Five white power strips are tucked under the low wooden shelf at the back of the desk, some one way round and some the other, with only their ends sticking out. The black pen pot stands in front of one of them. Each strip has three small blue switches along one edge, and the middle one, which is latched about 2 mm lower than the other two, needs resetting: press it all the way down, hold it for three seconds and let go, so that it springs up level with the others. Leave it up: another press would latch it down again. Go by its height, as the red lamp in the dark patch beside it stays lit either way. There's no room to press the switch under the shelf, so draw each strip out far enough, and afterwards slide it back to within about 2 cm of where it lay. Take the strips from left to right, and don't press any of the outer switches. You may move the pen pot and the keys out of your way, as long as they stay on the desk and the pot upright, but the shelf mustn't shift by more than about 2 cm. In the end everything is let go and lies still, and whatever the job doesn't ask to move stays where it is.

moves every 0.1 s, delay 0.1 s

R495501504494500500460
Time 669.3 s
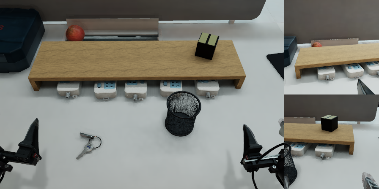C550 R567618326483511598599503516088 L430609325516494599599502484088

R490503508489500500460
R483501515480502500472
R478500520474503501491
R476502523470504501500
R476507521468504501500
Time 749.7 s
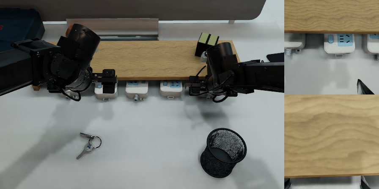C550 R551650376499582557600502498070 L461623362498582557600502501087

R498501458
R499500461
R500500472
R500500481
R501500491
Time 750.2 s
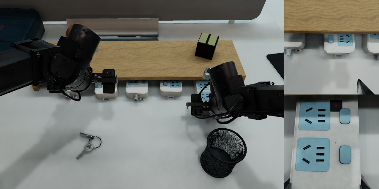C550 R550650361499583556600502498070 L461623362498582557600502501087

R501500496
hold
hold
hold
hold
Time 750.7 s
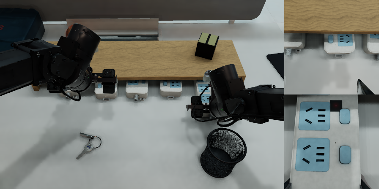C550 R550650360499583556600502498070 L461623362498582557600502501087

hold
hold
hold
R501500500500501499514
R501500500500501499513
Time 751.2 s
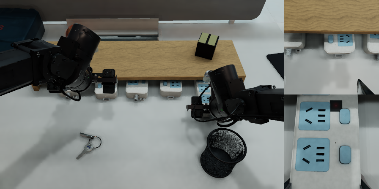C550 R550650360500583557600502497073 L461623362498582557600502501087

R500500500500500500508
hold
hold
hold
R499491500
R500481500
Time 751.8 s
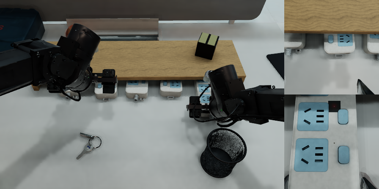C550 R550649359501583556600502497081 L461623362498582557600502501087

R501476504
R502478507
R506488518499500500460
R510494529499500500460
R511502535499499499460
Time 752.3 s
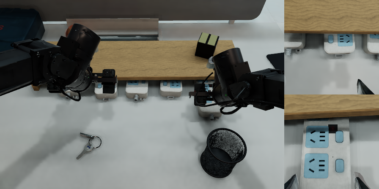C550 R552640367500582557600503496048 L461623362498582557600502501087

R511506534499499499460
R507509525499499500464
R504510515499499500482
R501509508
R499508504
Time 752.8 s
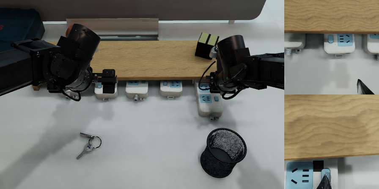C550 R556644377501583555600502495000 L461623362498582557600502501087

R498507503
R499509502
R499507501
R499505500
R500505499
